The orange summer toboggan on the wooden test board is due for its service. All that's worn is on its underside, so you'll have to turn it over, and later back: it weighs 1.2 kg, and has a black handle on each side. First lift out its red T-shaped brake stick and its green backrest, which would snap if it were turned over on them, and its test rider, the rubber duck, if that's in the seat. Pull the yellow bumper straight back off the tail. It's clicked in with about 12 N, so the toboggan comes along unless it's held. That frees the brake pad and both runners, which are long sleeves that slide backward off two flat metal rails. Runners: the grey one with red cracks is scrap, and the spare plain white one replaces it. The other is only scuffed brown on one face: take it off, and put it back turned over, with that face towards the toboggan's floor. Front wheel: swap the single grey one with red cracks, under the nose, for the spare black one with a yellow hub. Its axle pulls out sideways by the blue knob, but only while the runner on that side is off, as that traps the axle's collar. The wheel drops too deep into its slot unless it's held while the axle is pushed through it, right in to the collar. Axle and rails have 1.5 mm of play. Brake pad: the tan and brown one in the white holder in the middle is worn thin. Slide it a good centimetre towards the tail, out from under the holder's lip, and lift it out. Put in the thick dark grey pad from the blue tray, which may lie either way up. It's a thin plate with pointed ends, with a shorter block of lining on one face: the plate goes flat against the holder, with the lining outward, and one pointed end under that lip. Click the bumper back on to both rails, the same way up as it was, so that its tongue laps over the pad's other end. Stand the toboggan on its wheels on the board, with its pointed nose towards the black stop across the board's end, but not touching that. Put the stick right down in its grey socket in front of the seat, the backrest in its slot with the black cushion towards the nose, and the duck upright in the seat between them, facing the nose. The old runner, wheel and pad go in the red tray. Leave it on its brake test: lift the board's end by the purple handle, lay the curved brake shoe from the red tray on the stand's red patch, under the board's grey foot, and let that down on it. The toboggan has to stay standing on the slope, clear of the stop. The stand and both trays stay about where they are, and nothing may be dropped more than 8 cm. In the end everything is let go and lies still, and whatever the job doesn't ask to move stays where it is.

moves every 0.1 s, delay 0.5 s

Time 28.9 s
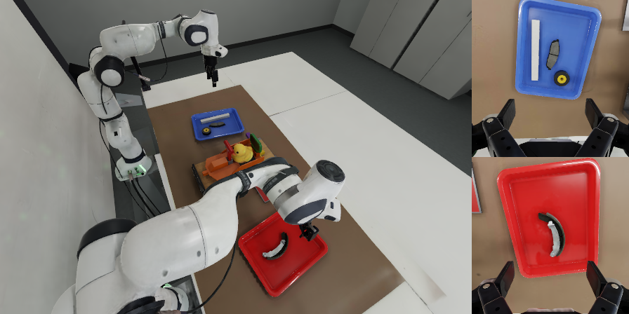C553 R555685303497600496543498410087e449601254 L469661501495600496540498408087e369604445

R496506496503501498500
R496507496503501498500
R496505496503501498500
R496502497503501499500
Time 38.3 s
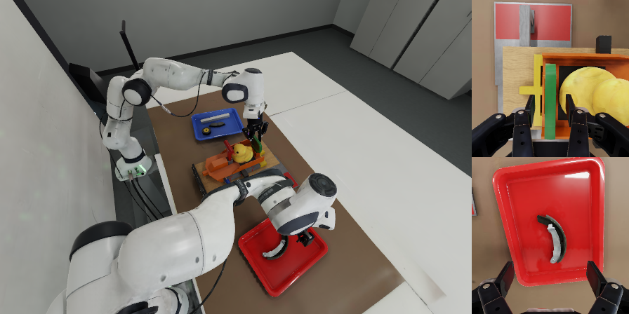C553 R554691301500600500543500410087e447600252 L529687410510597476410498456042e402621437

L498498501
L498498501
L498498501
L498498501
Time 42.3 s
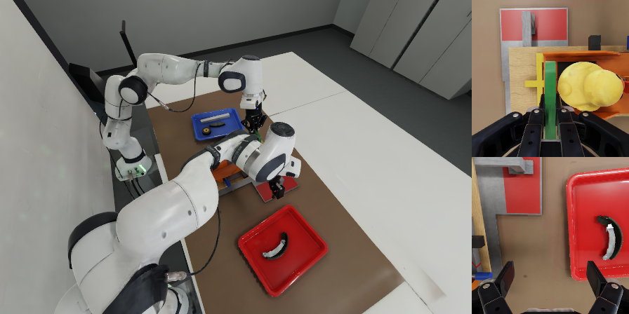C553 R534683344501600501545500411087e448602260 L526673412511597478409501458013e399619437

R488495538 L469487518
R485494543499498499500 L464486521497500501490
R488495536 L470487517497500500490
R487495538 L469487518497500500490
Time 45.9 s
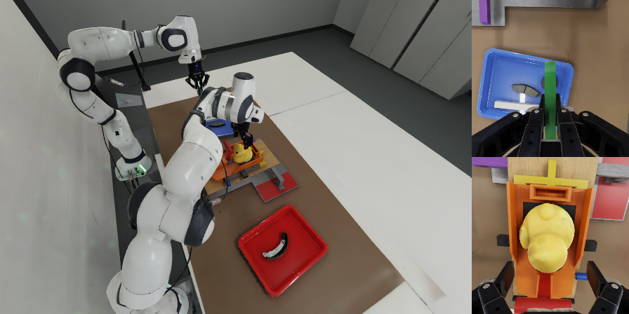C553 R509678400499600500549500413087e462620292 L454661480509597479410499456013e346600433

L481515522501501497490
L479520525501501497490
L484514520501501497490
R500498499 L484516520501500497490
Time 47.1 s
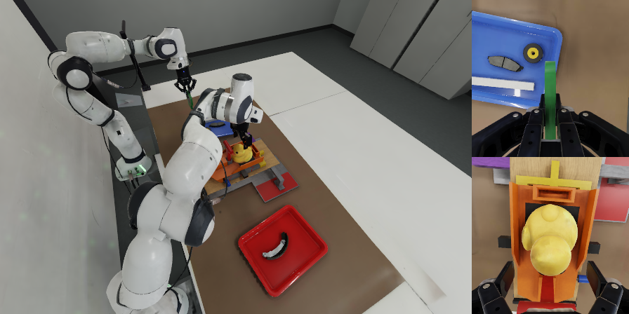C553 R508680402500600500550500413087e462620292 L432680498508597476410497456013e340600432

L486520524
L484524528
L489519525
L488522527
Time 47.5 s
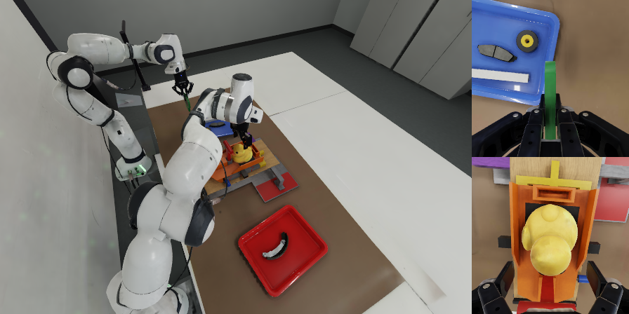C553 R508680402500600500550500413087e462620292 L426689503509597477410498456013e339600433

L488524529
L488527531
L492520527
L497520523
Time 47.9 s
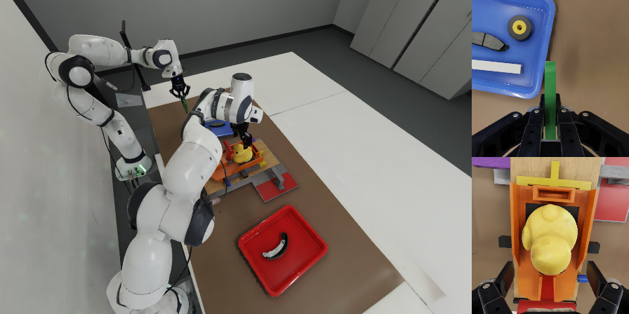C553 R508679402500600500550500413087e461620292 L420696507511597477410500456013e339600433

L501518519
L503517518
L503516517
L504511516
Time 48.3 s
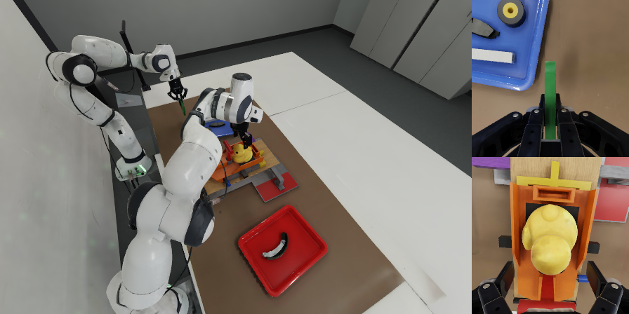C553 R508679402500600500550500413087e461620292 L414704512511597477410500456013e340600435

L506509515
L507507514
L508507513
L508507513
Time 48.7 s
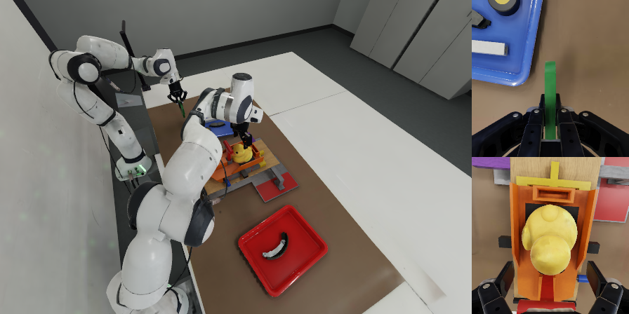C553 R509679402500600500550500413087e461620292 L412711514511597477410500457013e342600437

L509507513
L509506513
L510503513
L510500513
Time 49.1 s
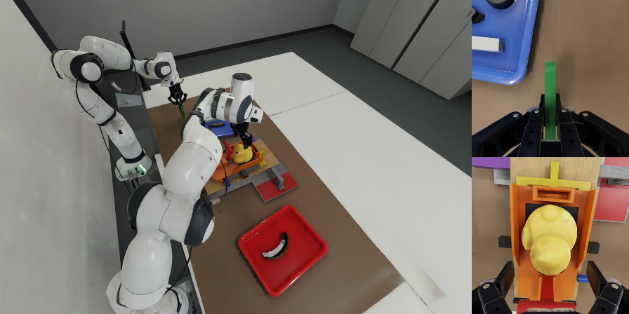C553 R509679402500600500550500413087e461620292 L411715515510597477410499457013e344600439

L511498513
L511497513
L511497511
L511497510
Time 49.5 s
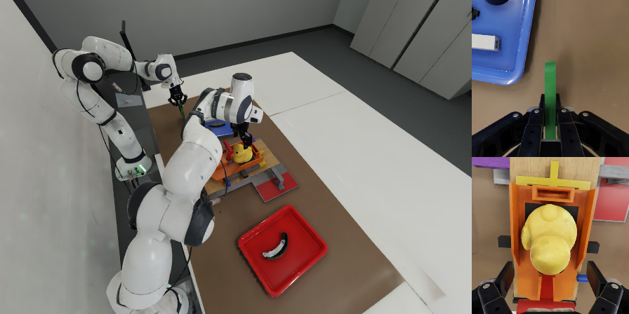C553 R508679401500600500550500413087e461620292 L410718515509597478410499457013e345600440

L511496509
L511496509
L511496509
L511496509
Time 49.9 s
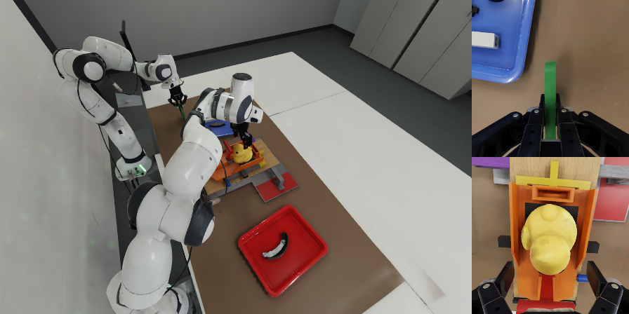C553 R508679401500600500550500413087e461620292 L410718515509597478410499457013e345600440

L511496509
L510497509
L508498507
L505500504
L502500502
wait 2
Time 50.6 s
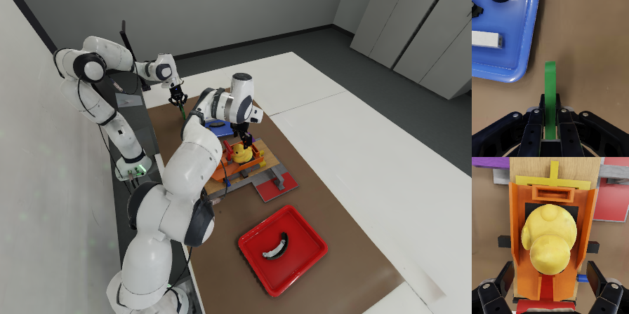C553 R508679401500600500550500413087e461620292 L412717517511597478410501456013e346600441

hold
hold
hold
hold
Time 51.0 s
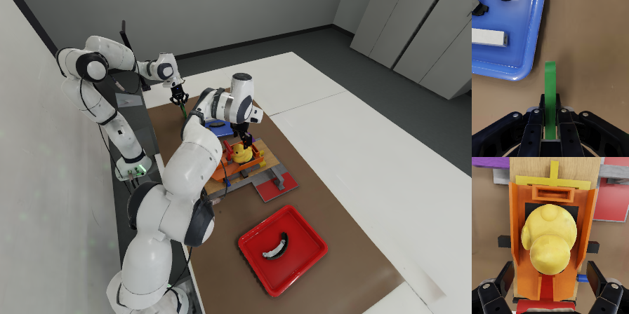C553 R508679401500600500550500413087e461620292 L413718518511597478410500456013e347600442

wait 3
R499506499 L500504499
R498511499 L500507499
R497517499 L500511499
R498520500 L500514499
R499523500 L500512500
R500524500 L500509501
R500523500 L500506501
R500521500 L500503501
R500513500 L500502500
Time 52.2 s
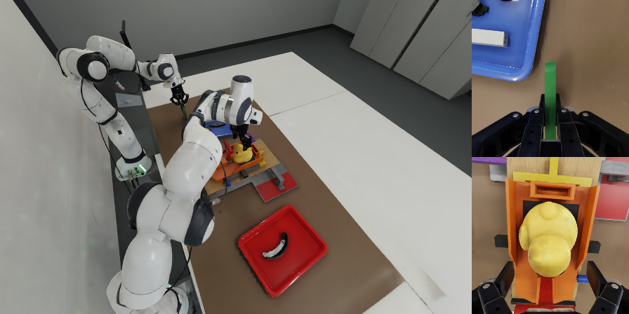C553 R508683401499600499550499414087e461620291 L413719518511597477410500456013e348600442

R500506500 L499502498
L499502498501500500529
R501497501 L499502498500500500529
R501496501 L499502498500500500529
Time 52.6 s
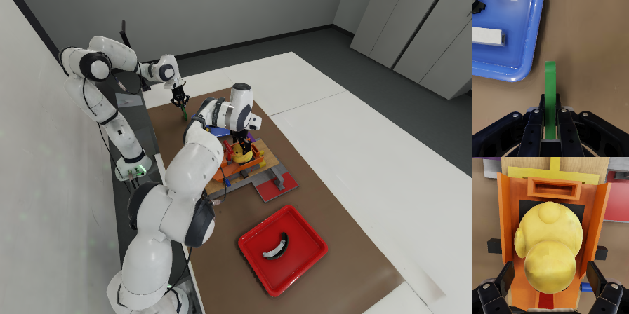C553 R507690401499600499551499414087e462620291 L413721518511597477410500457013e349600444

R501497501 L499502498500500500518
R502498502 L499502498500500500506
R502498502 L499502498
R502498502 L499502498
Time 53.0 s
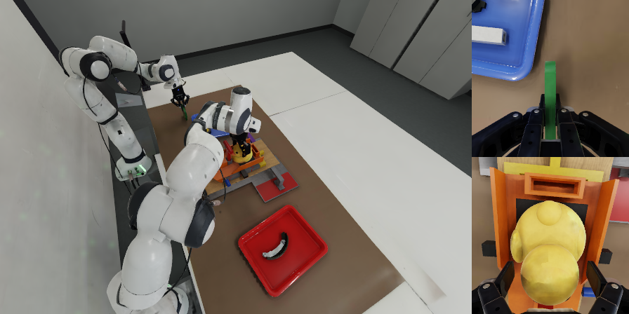C553 R507694401499600498551499414087e462619291 L413721518511597478410500456018e349600444

R501498502 L499502498
R501498502 L499502498
R501499501 L499501499
hold
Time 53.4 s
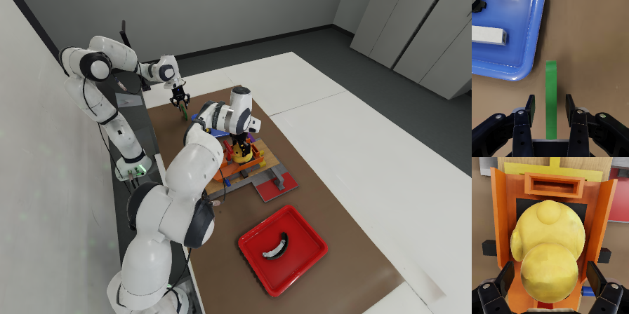C553 R507693400499600498551499414087e462619291 L413721518511597478410500456042e349600444

hold
L499490502
L498481504
L497473505
L496468506
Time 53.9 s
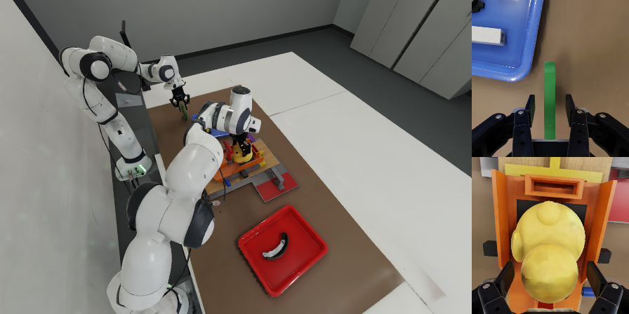C553 R507693401499600499550500414087e462619291 L413721518511597477410500456042e349600444

L494466504
L493469503
L492473502
L491477502
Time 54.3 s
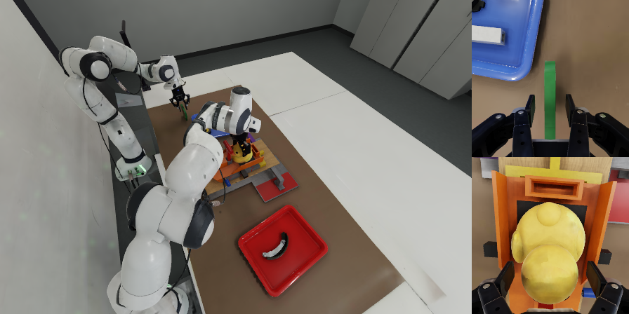C553 R508693401500600500550500413087e461619290 L413721518511597478410500456042e349600443

L490479502
L489480502501500503500
L489480503501500503500
L488481503501500503500
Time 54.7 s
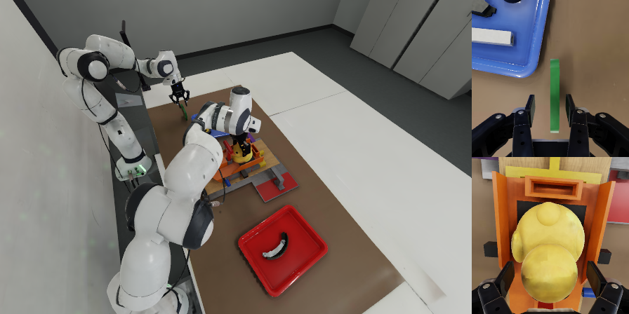C553 R508693401500600500550500413087e461618290 L414714520513597477410502456042e347600443

L488484502501500504500
L488486501501500504500
L488488501501500504500
L489489501501500504500
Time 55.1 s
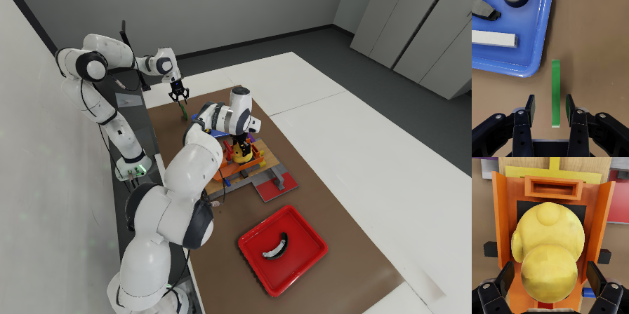C553 R508693401500600500550500413087e461618290 L414711520514596477410503457042e346600442

L489489501501500504500
L489489501501500504500
L489490501501500504500
L489490501501500504500
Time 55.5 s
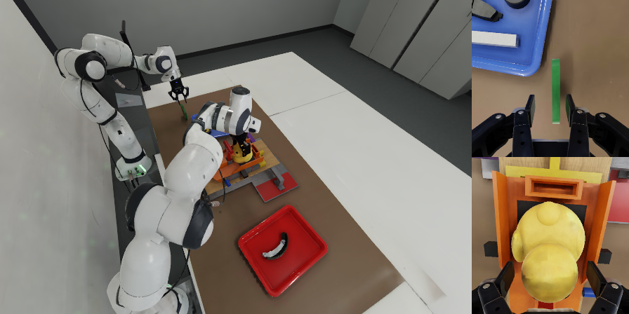C553 R507693401500600500550500413087e461618290 L414709521514596477410503457042e346600441

L491490500501499503500
L493492500
L493493499
L493493499
L493494499
L493494499
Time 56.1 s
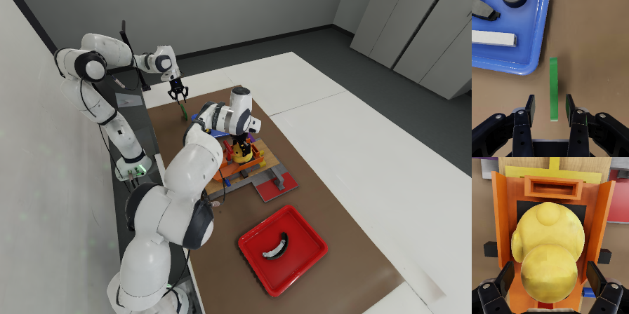C553 R508693401500600500550500413087e461618290 L413709521512597477409502458042e346600441

L493494499
L493494499
L493494499
L495494499
L497495499
L499497499
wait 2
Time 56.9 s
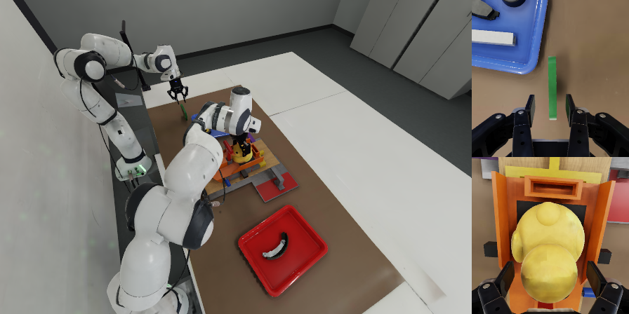C553 R508693401500600500550500413087e461618290 L412708521512597477409501458042e345600441

L501502500
L501502500
L500502501
L500502501
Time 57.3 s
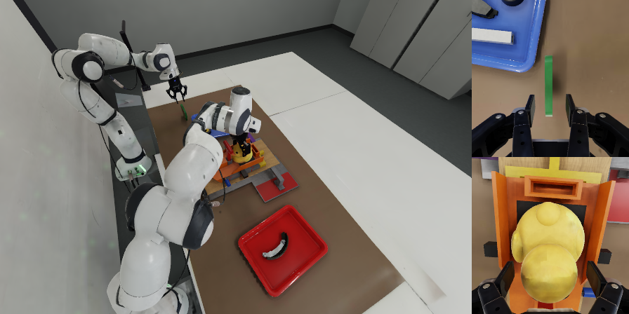C553 R508693401500600500550500413087e461618290 L411706521511597478410500457042e344600440

L500502501
L500502501
L500502501
R500500501500499500460 L506500491501503500510
R500500501500499500460 L511498481502506501510
R500500501500500500460 L517495468503510502509
R500500501500500500460 L521492458504513502500
R501501500499500500460 L523490452505514501500
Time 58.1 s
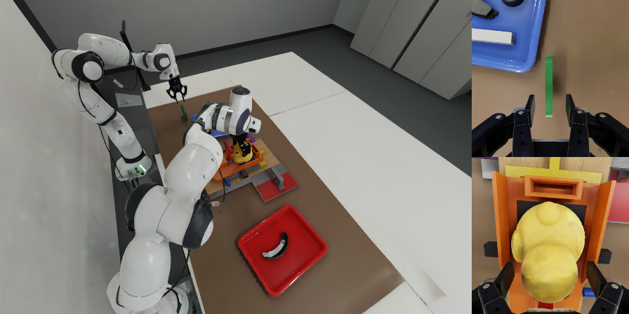C553 R507693401500600500550500413087e461618290 L411706521511597478410500457042e344600440

R500501500499500500460 L516491462504510500500
R500501500499500500460 L514491461504510499500
L514492461503511499500
L517492456504513500500
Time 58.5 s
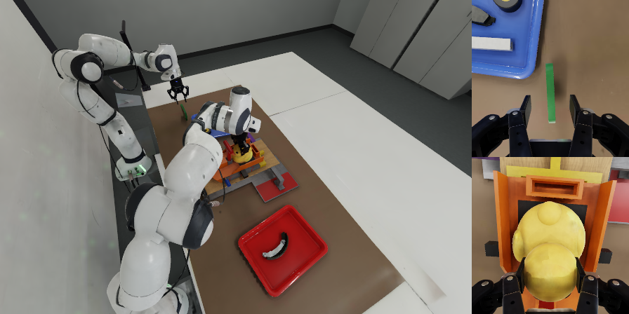C553 R507693401500600500550500413057e461618290 L414706517507598479407499462052e344600438

L515494463503511500500
L516493461503512499500
L516493460503512498500
L518492456504514498500
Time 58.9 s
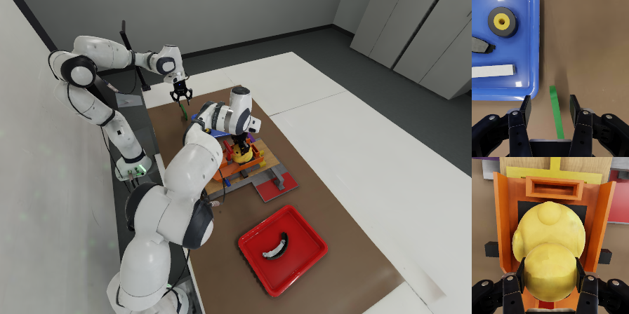C553 R507693401500600500550500413057e461618290 L421703506503598483404498473052e340600434

L514493463503512498500
R501496500 L515493462504512498500
R502492501 L515493461504513498500
R504487501 L518492457504514498500
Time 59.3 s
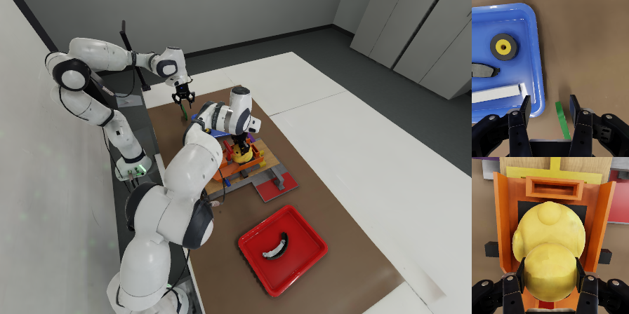C553 R507693401500600500550500413057e461619290 L426700494500599486401499486052e336601431

R504487502 L514494463503511498500
R505480501 L515493463503512497500
R504475500 L515493462504513496500
R504470500 L518492458504515495500
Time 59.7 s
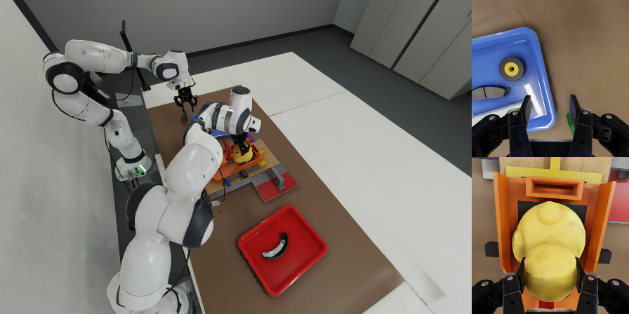C553 R507692401499600500550500413057e461619291 L432697484500600490400500499052e333601429

R503473500 L515494464504513495500
R506477495 L516494464504513494500
R510481490 L518494463504514494500
R513482485 L520493459505515494500
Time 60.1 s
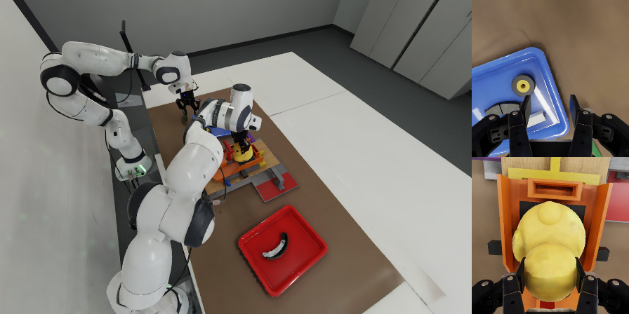C553 R508690401499600499550500413057e462620291 L437695475500600493400500509052e331602427

R512484486 L516495466504513494500
R516482476 L517494465505514493500
R521481466 L519493465505514492500
R525480457 L521492460506516491500
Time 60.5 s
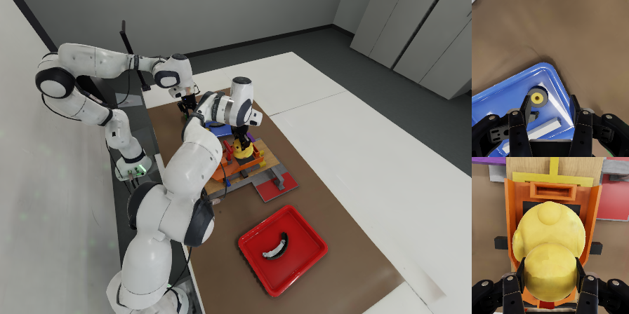C553 R508683401499600499549500413057e461620291 L441693464502600497402502522052e329602427

R518483462 L515495469504512493500
R516485458 L515495468505513493500
R514486456 L516494468505513493500
R517486451 L519493462506515492500
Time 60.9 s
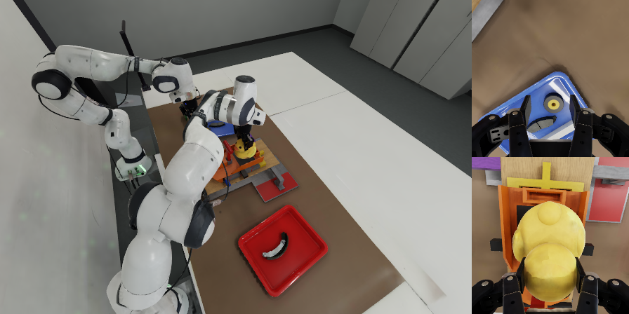C553 R513680398500600499549499413057e462619290 L448690452506600502406505535052e327603426

R513488458 L515494468505513493500
R514488456 L515493467505512493500
R514488455 L517492468506512492500
R517488452 L519491464506513491500
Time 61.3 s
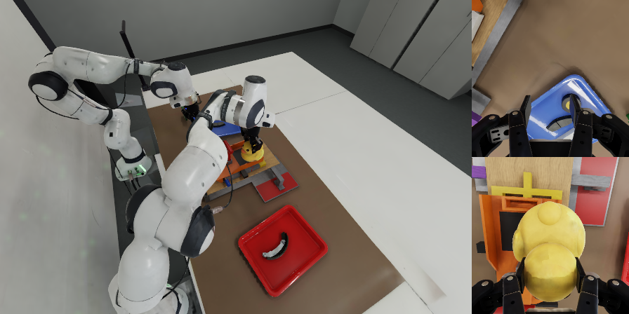C553 R520676390500600499549499413056e463616286 L452688444511599506411507545052e327603426

R513489459 L515493470505511492500
R513490457 L516493468505510492500
R514490456 L517492468506511492500
R517491452 L520492464507512491500
